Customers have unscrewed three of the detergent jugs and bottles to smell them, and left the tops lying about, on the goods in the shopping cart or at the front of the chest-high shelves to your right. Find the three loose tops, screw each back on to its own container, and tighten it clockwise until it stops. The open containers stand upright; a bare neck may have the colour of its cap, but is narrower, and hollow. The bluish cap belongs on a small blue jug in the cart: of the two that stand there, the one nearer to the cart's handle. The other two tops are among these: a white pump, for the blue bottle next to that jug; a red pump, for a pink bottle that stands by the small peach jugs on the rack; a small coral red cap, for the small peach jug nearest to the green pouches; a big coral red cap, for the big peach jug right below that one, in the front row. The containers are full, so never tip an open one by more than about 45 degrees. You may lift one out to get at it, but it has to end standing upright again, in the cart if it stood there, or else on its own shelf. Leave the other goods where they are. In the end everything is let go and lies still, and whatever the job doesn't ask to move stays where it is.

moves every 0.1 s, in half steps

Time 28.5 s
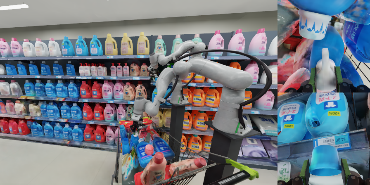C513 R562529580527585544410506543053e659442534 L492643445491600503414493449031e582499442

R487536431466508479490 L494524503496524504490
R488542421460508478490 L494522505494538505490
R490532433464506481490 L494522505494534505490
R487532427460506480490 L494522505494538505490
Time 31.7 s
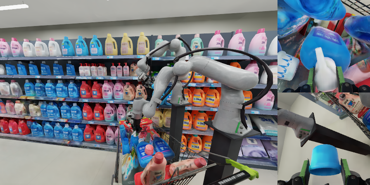C513 R539540497548543424435576502053e596432537 L492644446492600503437493578036e576497431

R429502447466518499490 L500500498495536507500
R423504447466520501490 L502500498494538505500
R414504444464522501490 L502500500494542505500
R423506453468518501490 L502500500496538504500
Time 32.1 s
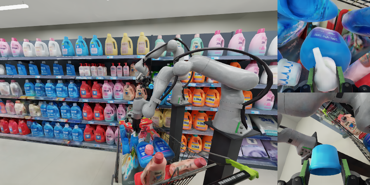C513 R531538489541532414435576497053e588434535 L492644446492600502451494587036e576497430

R424508457470518503490 L502500500496538504500
R424510461470520503490 L502500500496536504500
R424510465472520503490 L502500500496534504500
R437510476476516502490 L502500502498528504500
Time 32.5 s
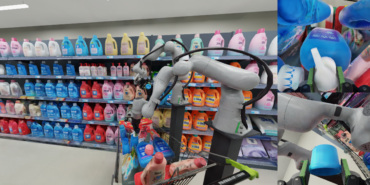C513 R522538483533519408434575492053e580438533 L491644446492600502467495594036e575497428

R442512481480516502490 L504502502498520504500
R446510485482514504490 L504502502498512504500
R451508487484514504490 L504502502498508504500
R455508488484514504490 L504502502498506504500
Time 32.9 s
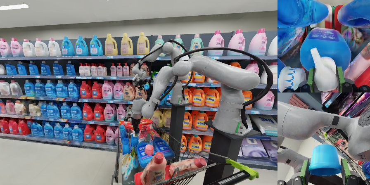C513 R518538480530514406433574490053e576440532 L491644446492600502471495596036e575497427

R457508490486514503490 L504502502498506504500
R461510492488512503490 L504502502500506504500
R461510494488512503490 L504502502
R461510492486512503490 L504502502
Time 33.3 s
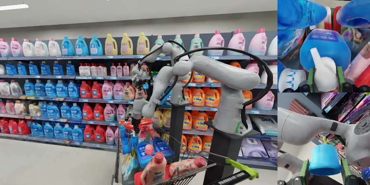C513 R515537479527511404433573490053e575440532 L491644446490599502474495596036e575496427

R463512493488510503490 L504502502
R468514497490508501490 L504500502
R470514499492508501490 L504500502
R472512501492508503490 L504500502
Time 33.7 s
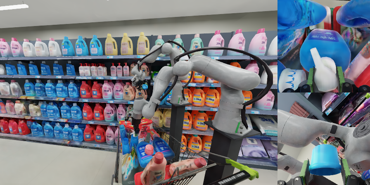C513 R514537478526509404433573489053e573441532 L491644446489599502474495596036e575496427

R474512500492508503490 L504500502
R476512502494508503490
R476512500494508503490
R480512502494506501490
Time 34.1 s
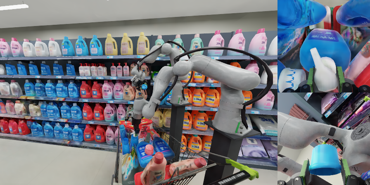C513 R512538478523507403432572489053e572442532 L492644446490599502474495596036e575496427

R486510501
R492506501
hold
hold
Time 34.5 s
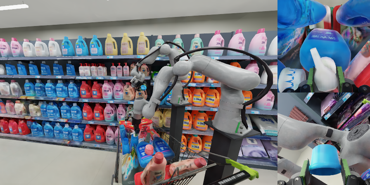C513 R511540478522505403432572488053e569444532 L492644446490599502474495596036e575496427

R502494498
R502494500
R504496500
R504496500
R504496500
R504496500
R504496500
R504496500
R504496500 L500500500498512500500
R504496500 L500500500496524500500
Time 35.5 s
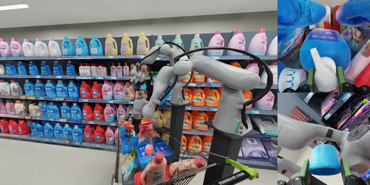C513 R510539478522505403432572488053e569444532 L492644446490599502475495597036e575496427

R504496500 L500500498496536500500
R504498500 L500500498496542500500
R504500500 L497500494496530500500
R504502500 L495500494498518500500
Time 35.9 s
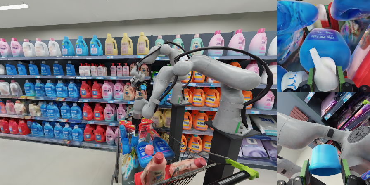C513 R510539478522505403431572488053e570444532 L493644446490599503492496600036e574496425

R504502500 L495500492498510502500
L495500492498506502500
L493500493
L493500493
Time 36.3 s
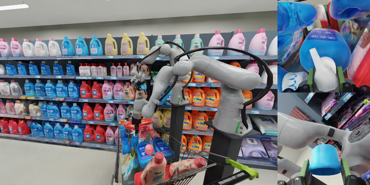C513 R511539478522505403432572488053e570443532 L493644447490599503494497600036e574496425

L493500493
L493500493
L493500493
L493500495
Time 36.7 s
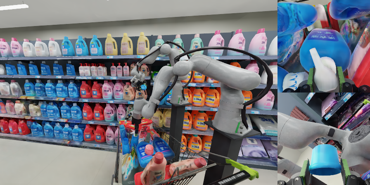C513 R511538478522505403432572488053e570443532 L492644446490599503496497600036e574496425

L495500494
L495500494
L495500494
L498500496
L498500496
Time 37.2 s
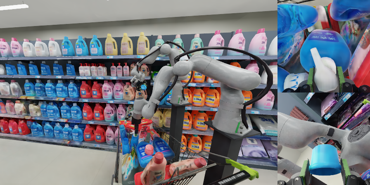C513 R511539478522505403432572489053e570443532 L492644446489599503496497600036e574496425

hold
hold
hold
L500500500498500500522
L500500500498500500522
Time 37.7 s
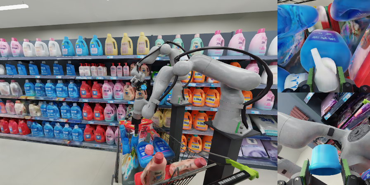C513 R511539478522505403432572489053e570443532 L492644446489599503496497600037e574496425

L502488500498500500521
L504476504500500498508
L511442507
L519412508
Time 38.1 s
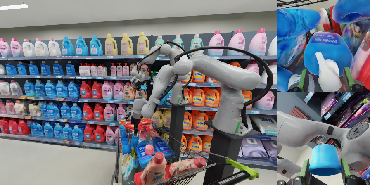C513 R511539478522505403432572489053e570443532 L490641445488599502496497600058e575493424

L534384495509484485500
L548368481517470470500
L565352482534450453507
L571340491547438443507
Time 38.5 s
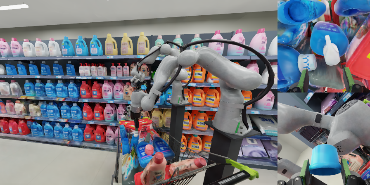C513 R511539478522505403432572489053e570443532 L494623441501600509481491598062e578479417

L568326520559438442511
L563318544565442446500
L553314567568452453507
L546312580568460459500
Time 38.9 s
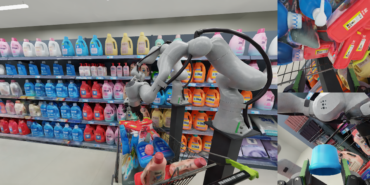C513 R511539478522505403432572489053e570443532 L501600441518591537454474585070e581467403

L536312585567468465505
L528308584566474472500
L519304577564480478500
L515300571563484482500
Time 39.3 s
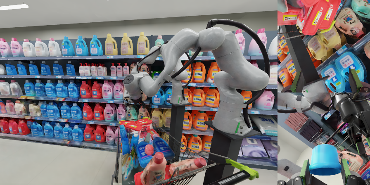C513 R511539478522505403432572489053e570443532 L504570451523569569436457564075e588458393

L512300561561488486500
L511302553559492490500
L510324545552494495506
L508346539546496498506
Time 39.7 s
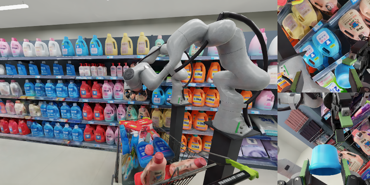C513 R511539478522505403432572489053e570443532 L505547455523550583431448550075e593453389

L505382534536496501506
L505410532530498501500
L505440528522498500500
L504456524518498500500
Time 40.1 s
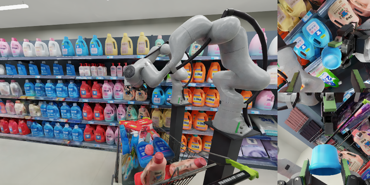C513 R511539478522505403432572489053e570443532 L506535457522541589430443543081e596451388

L502464522514498501500
L502466520514500501500
L500466520514500501500
L500464520514500503500
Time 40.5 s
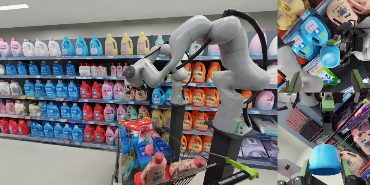C513 R511539478522505403432572489053e570443532 L506534458522539589430443542081e596451388

L500472516510500501500
L499482510
L500490504
L498496500
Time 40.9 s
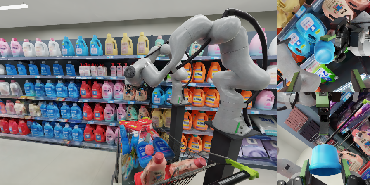C513 R511539478522505403432572489053e570443532 L506531460522535591430440540081e596451388

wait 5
L504508516
L507514531
L514530563
L521546590
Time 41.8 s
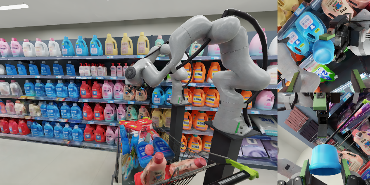C513 R511539478522505403432572489053e570443532 L508531464523534591430440539081e596450388

L519548589
L513544575
L505534548
L497528528
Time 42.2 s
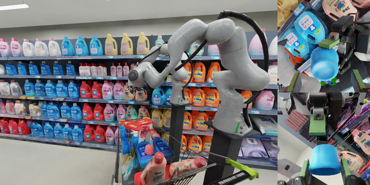C513 R511539478522506403432572489053e570443532 L511535474523534591430441540081e596450392

L494524517
L491522513
L491520511
L491520511
L491518511
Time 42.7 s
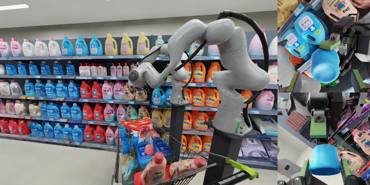C513 R511539478522506403432572489053e570443532 L511536475523535591430441540081e596450392

L491518511
L493516511
L495510509
L496504502
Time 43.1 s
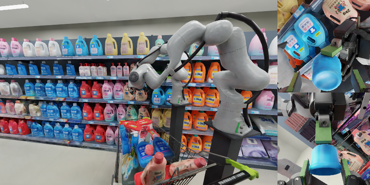C513 R511539478522506403432572489053e570443532 L511538476522535591430441540081e595451392

L496500498
L496496496
L496496496
L496496496
L498498498
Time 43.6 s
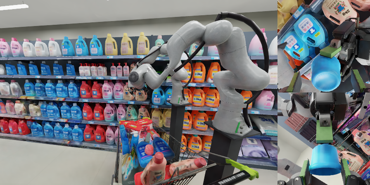C513 R511539478522506403432572489053e570443532 L510538476522535591430440540081e594451392

hold
hold
hold
L502500500500500500460
L502500500500500500460
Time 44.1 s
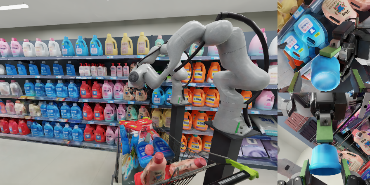C513 R511539478522506403432572489053e570443532 L510538476522535591430440540072e594451392

L502500500500500500460
L502500500500500500460
L502498502500500500460
L502498502500500500460
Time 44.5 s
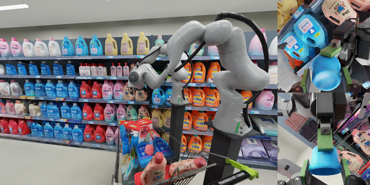C513 R511539478522506403432572489053e570443532 L510538476521535591430440539054e594451392

L502500502500500500460
hold
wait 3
R500500500500500500527
R500500500500500500527
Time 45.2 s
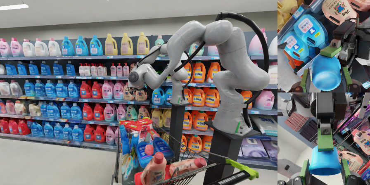C513 R511539478522506403432572489053e570443532 L510538476521535591430440540054e594451392

R500500500500500500527
R500500500500500500520
R500500500500500500507 L500500496
L497500494
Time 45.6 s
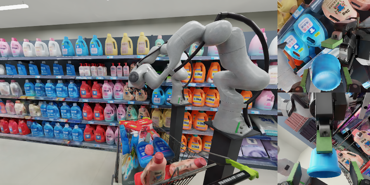C513 R511539478522506403432572489080e570443532 L510538477522535591430440540054e594451393

L499500494
L499500494
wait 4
R501504514 L499494486
R504510526 L496488474
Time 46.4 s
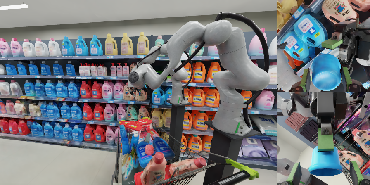C513 R511539478522506403432572489080e570443532 L510539476521535591430440539054e594451393

R527524550506494497500 L487494447493498495490
R547538568510488495500 L481502423487496487490
R596550561523466488500 L470556416465486465490
R637558545534448479500 L462608419444478443490
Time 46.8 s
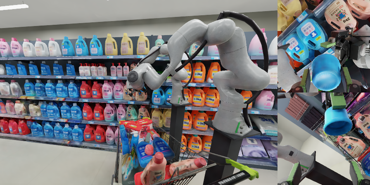C513 R521545487534514407436576488080e571443533 L507542465519541589423450539054e594452391

R660562539548434475500 L453650430431468432490
R668560538558426474500 L440678441425462429490
R654556558567424482500 L432690444423454433490
R640552577571422491500 L428692441422450437490
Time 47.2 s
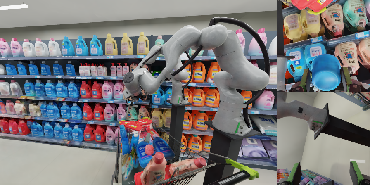C513 R546555497571531436453588490080e572442529 L501565454520564574405494531054e588458394

R610544600574424501500 L423686435420444445490
R590538618575424509500 L421678429419440452490
R552528628574424517500 L417668428422436463490
R527522632573424523500 L417660428423434471490
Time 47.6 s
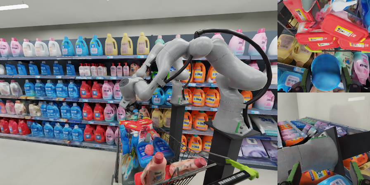C513 R558561518586549489451587507080e579439526 L491590443518584552403524495054e580470402

R490510628569424532505 L415652432426432481490
R463500622566424538505 L415644434426430487490
R432486607561424544506 L412632444431432497490
R409476595557422549500 L413624450436434504490
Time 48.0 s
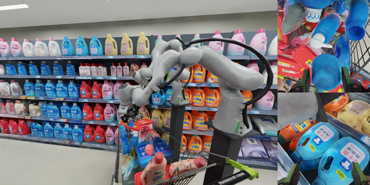C513 R549560539568558544431571513085e586436524 L481610432510596526415522452054e575482412

R388462567551422553500 L420604463445442511490
R376454546546422556500 L427590471453452513490
R385452521535432551500 L444566481463466512490
R398456508528440544500 L454546486473476509490
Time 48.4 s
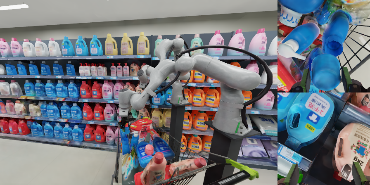C513 R530553547531556577413549499086e592434524 L474621428503600509428508431054e573493420

R430468501519456530500 L467528489480486506490
R456482498512468519500 L475516492486494503490
R484496500505482510500 L483510494488498503490
R498504500500490502500 L487510495488498503490
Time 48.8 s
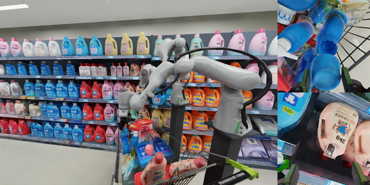C513 R519548547507551586408536486086e595433524 L471623427500600505432504427054e573497422

R508506499500494500500 L490510497490498501490
R510508499 L492512499490498501490
R510508499 L492512501492500501490
R512508497 L494510503494500501490
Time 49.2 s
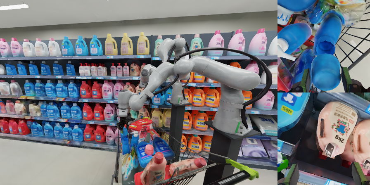C513 R519548547506551586408536486086e595433525 L470624427500600502432501427054e573498422

R510506497 L496506500
R508502497
hold
L502496498
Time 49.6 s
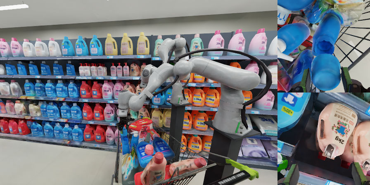C513 R520549547506551586408537484086e596432525 L469625427499600500432500427054e573500423

L504496500
L504498500
L504498502
L504498502
L504498502
L504498502
L504498502
L504498500
L502498500
L508510497502500502490
L513524493502500504490
L517540490505500506490
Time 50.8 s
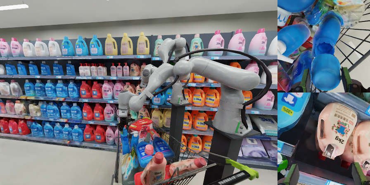C513 R520549547505551586408536484086e597432525 L470626427499600500432500426054e573500423

L517552490505500506490
L511550493505502506490
L504542496505502506490
L496528498505504506490
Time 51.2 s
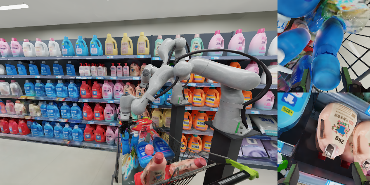C513 R520549547505551586408536484086e597432525 L473632426499600500433499426054e573501423

L494518501505504506490
L492510503504504504490
L492508503504504504490
L492508501504504504490
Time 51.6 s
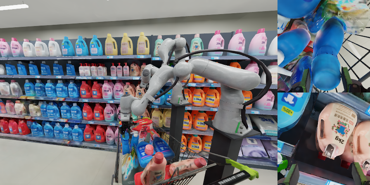C513 R520549547505551586408536484086e597432525 L473633425499600500433499426054e572502422

L492508501504504504490
L492508501504502504490
L492508503
L494506503
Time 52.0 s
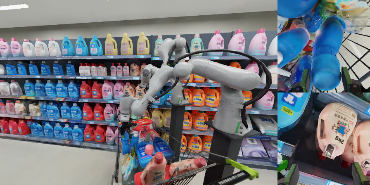C513 R520549547505551586408536484086e597432525 L472633425498600501432499426054e572502422

L496504504
L496502504
L496500502
hold
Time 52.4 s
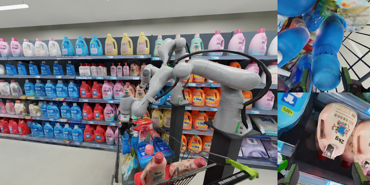C513 R520549547505551586408536484086e597432525 L472634426497600502432500426054e572503422

hold
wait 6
L502508500
L502516500
L502526500
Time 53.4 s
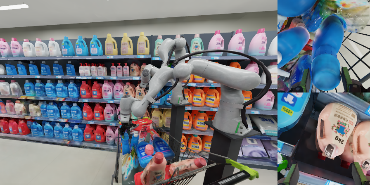C513 R520549547505551586408536484086e596432525 L472635426497600502432500426054e572503422

L500534500
L498540500
L498544502
L498546502
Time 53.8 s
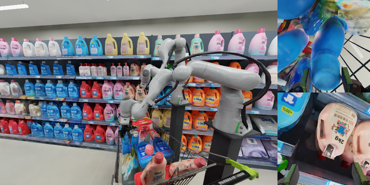C513 R520549547505551586408536484086e596432525 L472640425497600502432500427054e572508422

L498546502
L498538502
L500532502
L504524502502530500490
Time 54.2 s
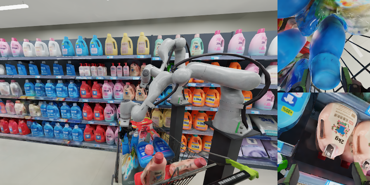C513 R520549547505551586408536484086e596432525 L470643425496600502431499428054e571512421

L508526503500562498490
L510528501500588498490
L510530501500598498490
L512530501498602498490
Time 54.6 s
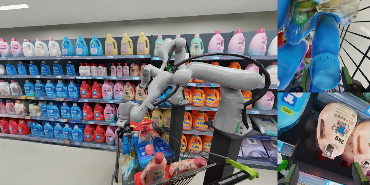C513 R520549547505551586408536484086e596432525 L470643425497600505408499462054e570512417

L512530501498606498490
L512530503496606500490
L510528501496606500490
L506522499496606500490
